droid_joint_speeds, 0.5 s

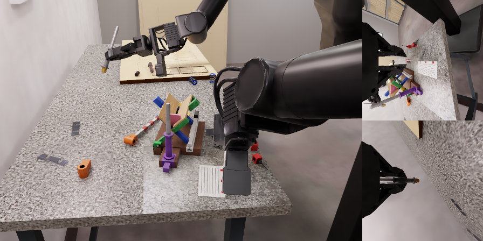R joints -88 -41 132 -85 42 45 10, 701 -262 175, 95 8 -29, 7 87 49, 17. L joints -26 88 -64 -135 -146 -14 26, 240 144 102, 6 -71 -71, 100 9 0, 25. Camera 242 755 499, 16 -86 -48, -98 -18 0

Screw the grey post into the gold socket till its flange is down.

[-0.11, -0.03, 0.28, -0.03, 0.48, 0.04, -0.21, 1.00, 0.00, 0.00, 0.00, 0.00, 0.00, 0.00, 0.00, 0.75]
